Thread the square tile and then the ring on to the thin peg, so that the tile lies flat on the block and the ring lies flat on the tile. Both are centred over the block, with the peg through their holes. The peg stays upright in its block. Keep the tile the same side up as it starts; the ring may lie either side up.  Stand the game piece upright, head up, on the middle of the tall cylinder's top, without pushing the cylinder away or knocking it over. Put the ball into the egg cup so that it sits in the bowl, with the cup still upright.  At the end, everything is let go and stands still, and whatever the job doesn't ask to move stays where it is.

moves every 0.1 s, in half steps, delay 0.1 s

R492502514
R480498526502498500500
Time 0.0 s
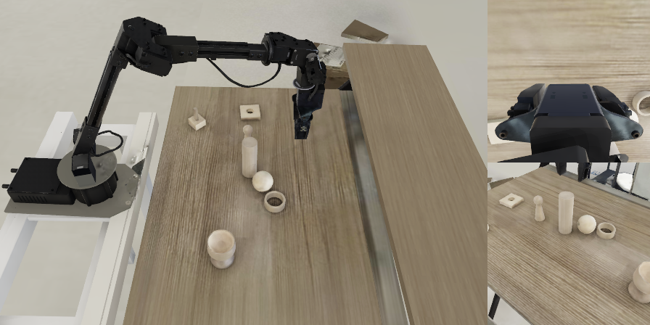C548 R524643397504600497503503600052

R463500543502496502500
R450502560502494502500
R435500581504490497500
R424506595504488497500
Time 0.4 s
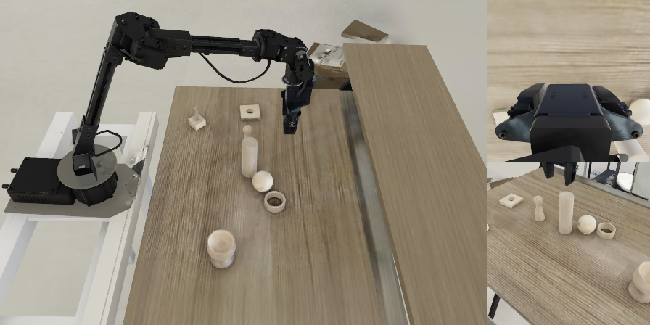C548 R516646406502600498502502600052

R418512598504486499500
R422516596504486501500
R436526575502488502500
R449536556500490502500
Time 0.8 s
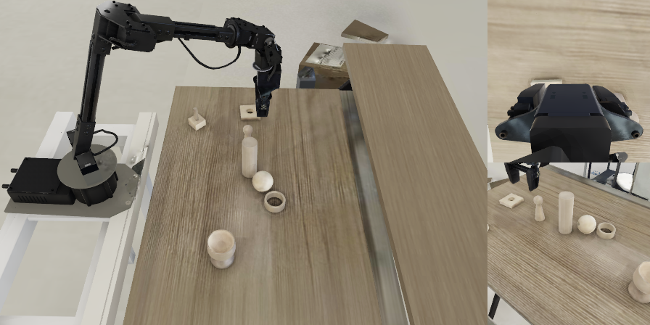C548 R503650423502600501495499600052

R469532530498494502500
R484528513
R492518503
R492508499
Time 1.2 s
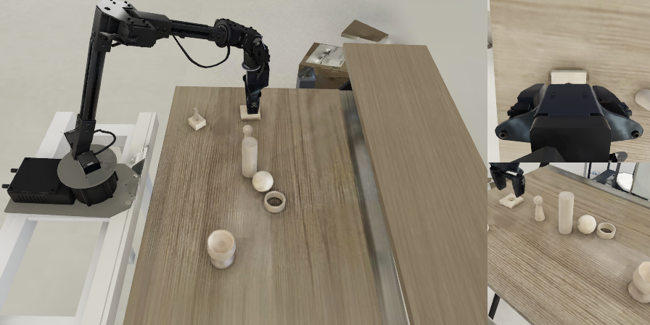C548 R500654427502600502492498600052

R494502499
R494500499
R494500501
R494498501
R494500501
R494498501
R494498501
R494498501
R494500501
R494500501
R496500501
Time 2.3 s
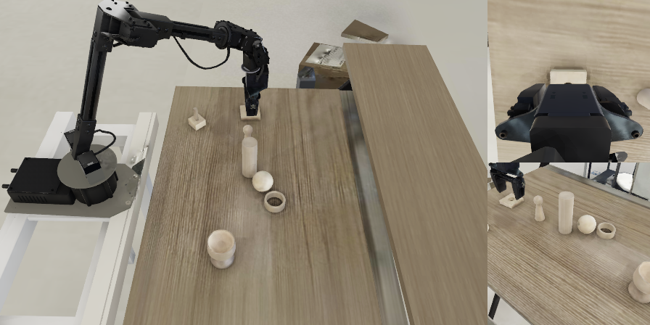C548 R499655427502600502492498600052

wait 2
R500506498500498498500
R501516496497498496500
R501524496
R498528498
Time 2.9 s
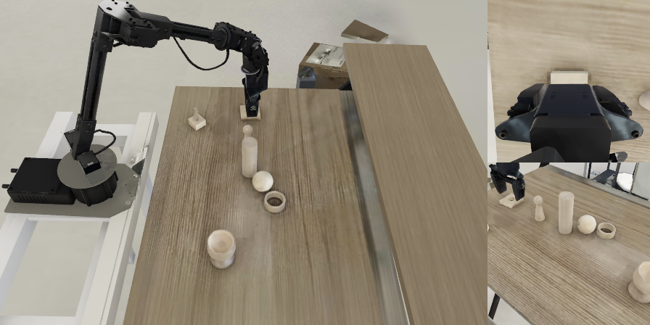C548 R500657427503600502493498600052

R498524498
R498516500
R498508500498498500483
R498504498498500500483
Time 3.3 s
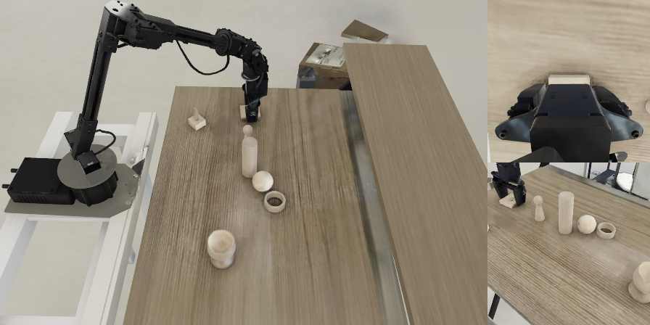C548 R500660427502600502493498600045

R500502498498500500490
R498502498498498500492
R500502498498498500492
R500502498498498500492
R502480502501496496490
R507458505503492495490
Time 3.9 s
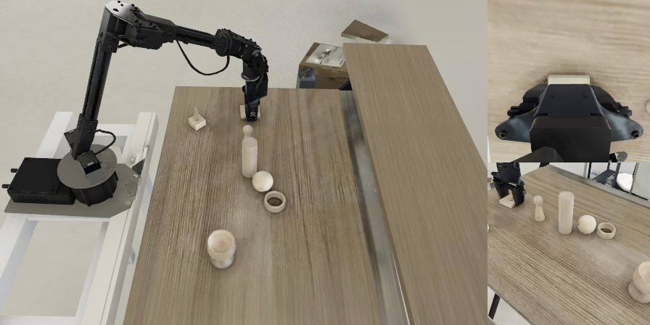C548 R500660427502600502493498600043

R483444495500480498490
R461434487498470500490
R427428481500458502490
R400432474500450502490
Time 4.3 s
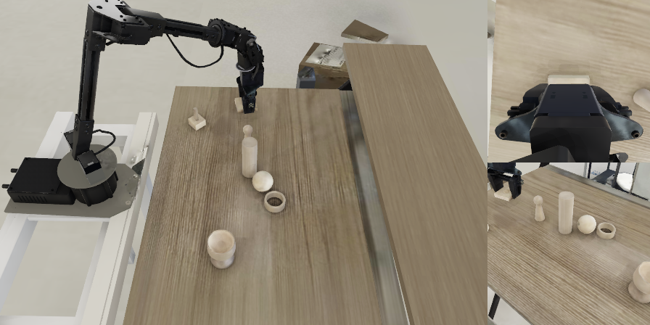C548 R494651424502600502473498596043

R395442472502450498490
R405454479505454495490
R421478482503462495490
R434492486502470498490
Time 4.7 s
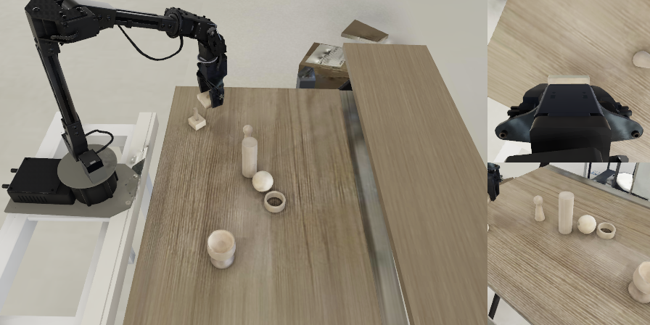C548 R475644418501600502444498583043

R462510493500480500490
R483522497500488500490
R496516499
R496504499
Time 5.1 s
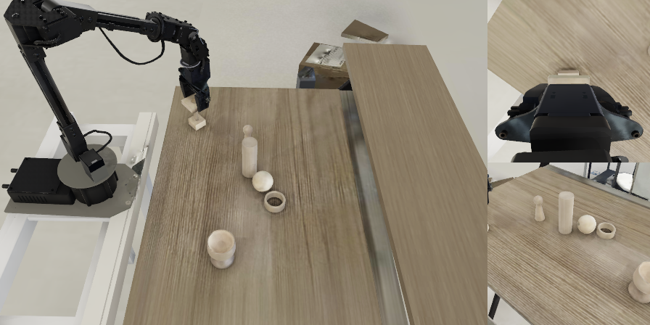C548 R471646417501600503437498578043

hold
hold
R498510498
R497520496
R499528496
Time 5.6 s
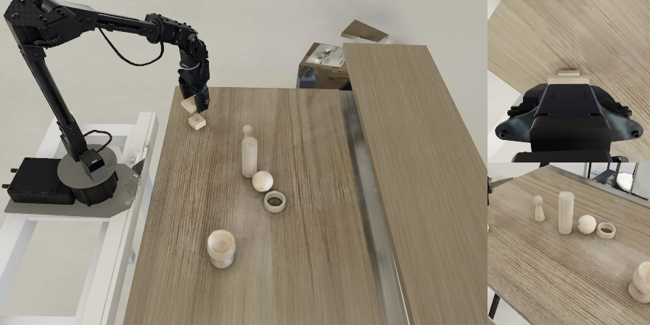C548 R470647417502600503437498578043

R500530498
R500524498
R500518498
R500518498
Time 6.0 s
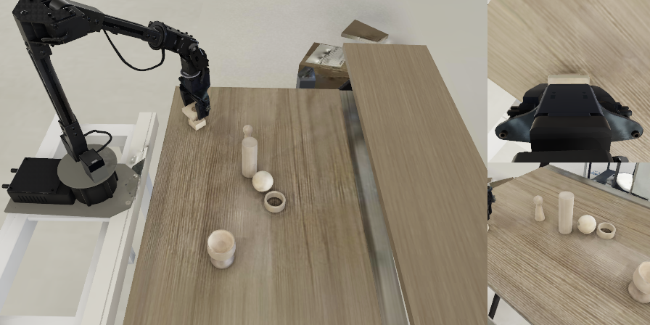C548 R470652417502600503437498577043

R498518498
R498518498
R500514498
R500512498
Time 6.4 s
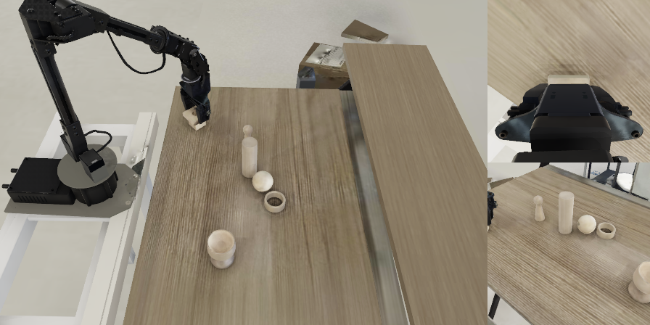C548 R471655417502600503437498577043

R498514498
R498510498
R498504498
hold
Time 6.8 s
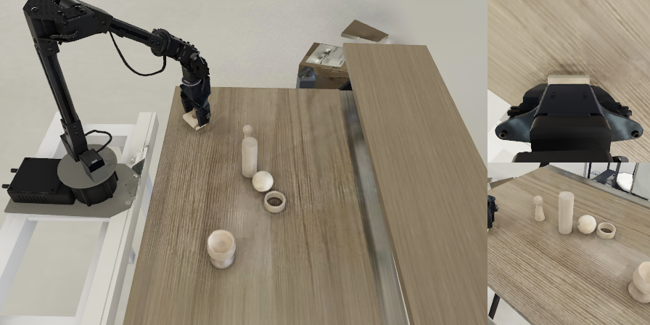C548 R470656417501600503437498577043

hold
R500502500498500500514
R500502500500500500509
R500500500500498500506
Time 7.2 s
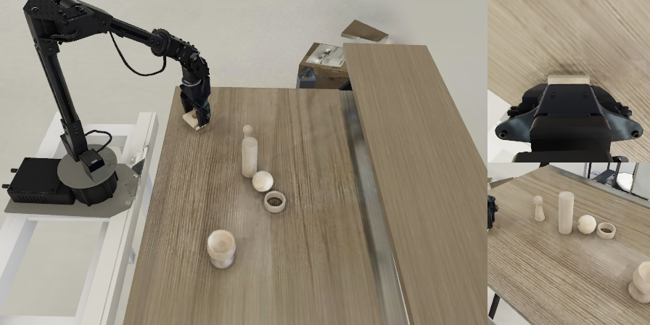C548 R470657417501600503437498577050

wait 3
R505482503502500498500
R509464506505500495500
R509450504503502493500
R508438501501504496500
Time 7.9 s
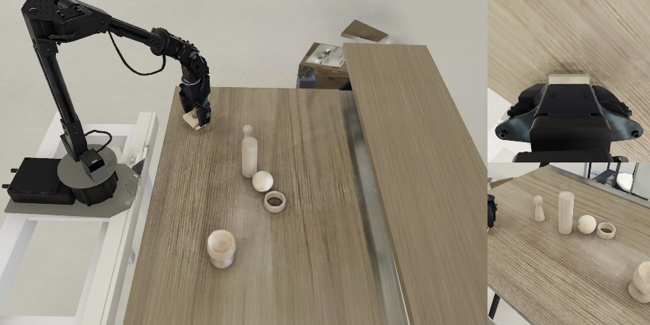C548 R470653417502600503436498577051

R517440483502516498500
R526444467500530498500
R543442445500546498500
R562440426501556496500
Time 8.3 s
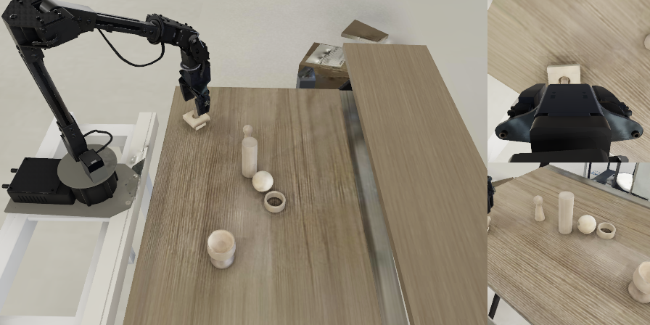C548 R472643413500600502449498586051

R576446405499568496500
R582452393500574498500
R585462385500574498500
R586468381500576498500
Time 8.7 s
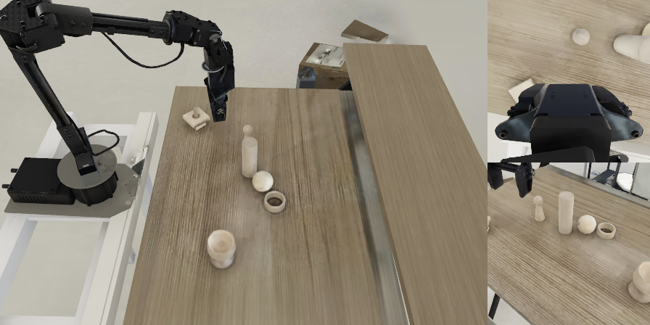C548 R487633397504600502491498600051

R584484379498578500500
R583496377498576502500
R578522382500572502500
R575542389500570498500
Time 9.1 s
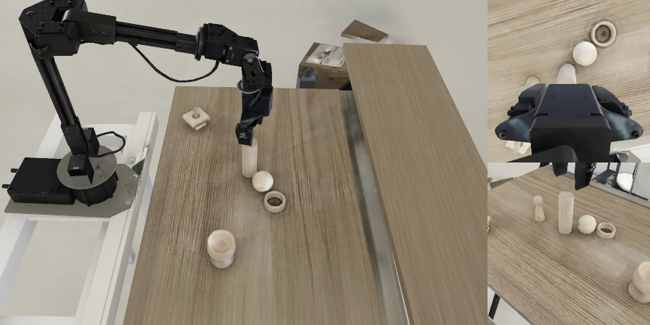C548 R502632377505600501540498592051

R551572413498564502500
R531588437499556504500
R514586465501542504500
R505574481500530502500
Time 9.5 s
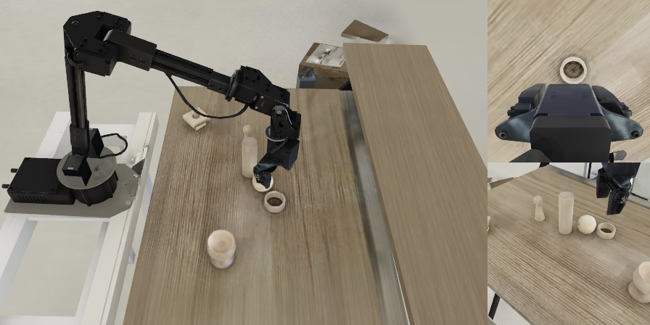C548 R511646367504600499572498569051

R499552492501516504500
R497538494500506502500
R499520494
R495508495
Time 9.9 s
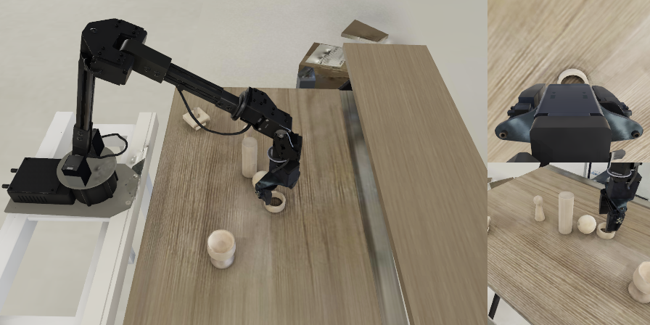C548 R511654366503600499576498565051

R499502494
R499500494
R499502494
R499500494
R499502494
R499500494
R499502494
R499500494
R499500494
R499500494
R499500494
R499504492
R496506491
R496506487498500500500
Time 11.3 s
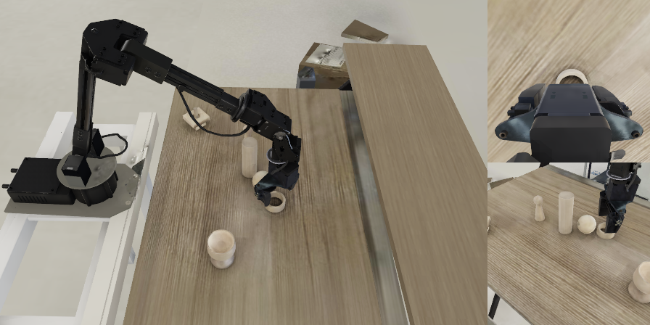C548 R511655366503600499576498564051

R497510486
R500520490
R499530494
R497526496
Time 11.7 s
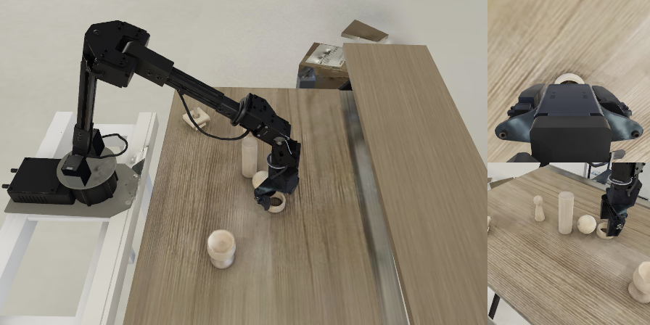C548 R511658365504600499577498564051

R497518496
R499508496498500500481
R498506498498500502481
R497502496500500502489
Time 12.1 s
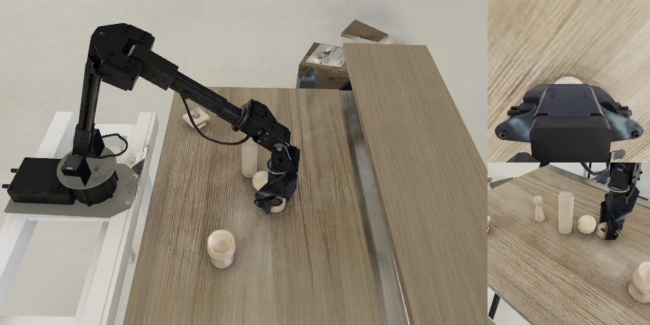C548 R511660365503600499577498564040

R499502496500500500492
R500502498500500500492
R499502496500500500492
R504482497500500498490
R510462498499500494490
R507436495
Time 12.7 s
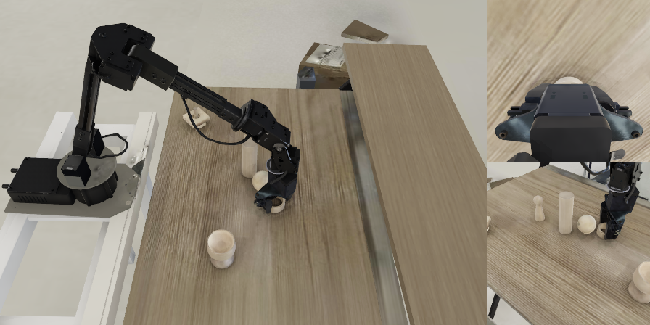C548 R511659365503600499577498564040

R505416495
R496394511498474498490
R485380529498448500490
R465394555498438498490
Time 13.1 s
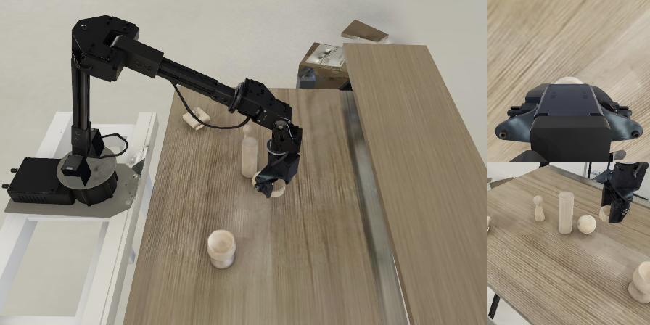C548 R508642365501600500565500576039

R450414572499438496490
R432442596499432496490
R424466609499428496490
R420488616499426496490
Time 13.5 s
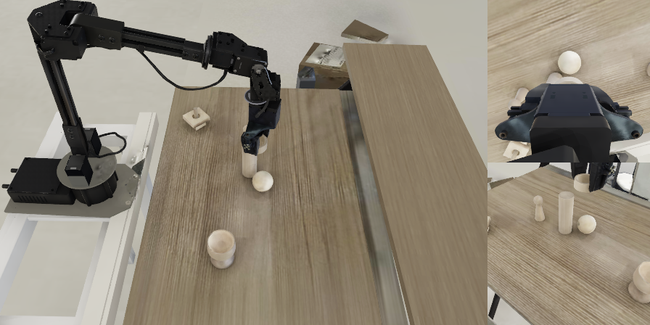C548 R497630381503600500525499597039

R416500619499426496490
R414516617500424498490
R418524617502422498490
R425534601500430500490
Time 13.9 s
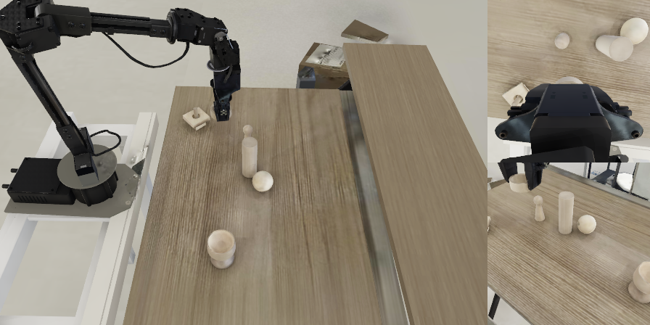C548 R482634401502600502475499597039

R429542592500436500490
R444544573498446500490
R456544557498454500490
R473540531498472502490
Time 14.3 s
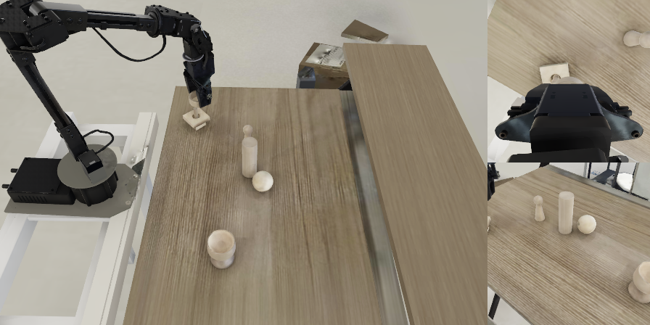C548 R472641416503600504442499581039

R484534515498486502490
R495518505
R496508501
hold
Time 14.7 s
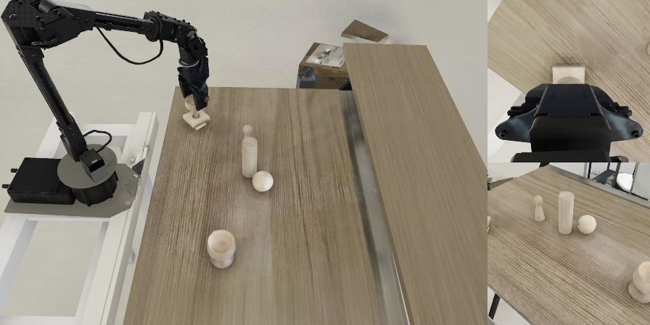C548 R470645417502600503437499578039

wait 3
R498508500
R498514502502500502490
R498522500
R500524500
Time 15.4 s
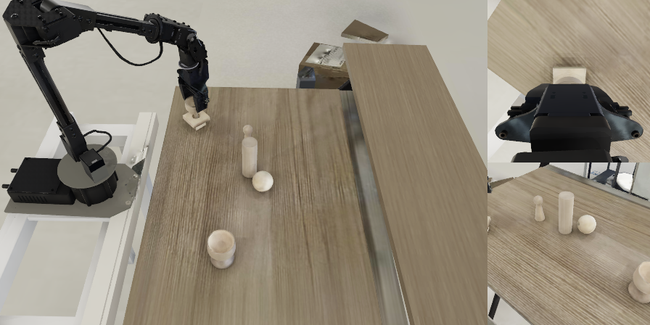C548 R470647417502600503436499577039

R500518498
R500516498
R500514500
R500518498
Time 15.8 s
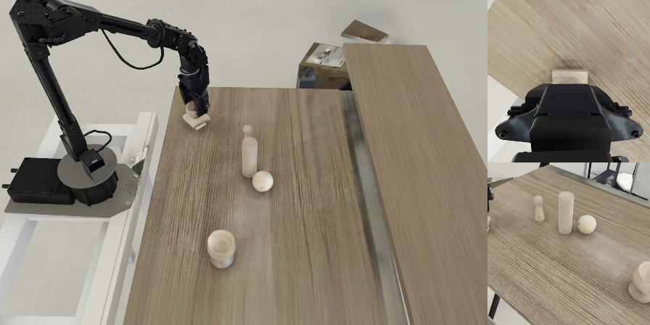C548 R470651417502600503436499577039

R500514498
R500512498
R500510500
R502506500
